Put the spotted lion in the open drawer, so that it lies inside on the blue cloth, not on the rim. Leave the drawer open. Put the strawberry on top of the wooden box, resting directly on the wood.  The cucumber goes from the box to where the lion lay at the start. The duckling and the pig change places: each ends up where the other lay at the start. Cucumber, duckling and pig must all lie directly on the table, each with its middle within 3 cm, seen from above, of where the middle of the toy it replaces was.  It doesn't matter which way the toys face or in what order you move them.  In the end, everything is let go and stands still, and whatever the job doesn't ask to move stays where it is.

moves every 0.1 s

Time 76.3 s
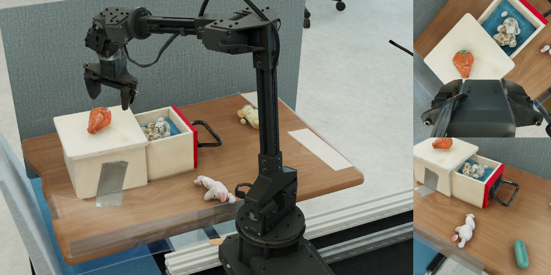C532 R459639495493597524408485535055

hold
hold
hold
hold
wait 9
done
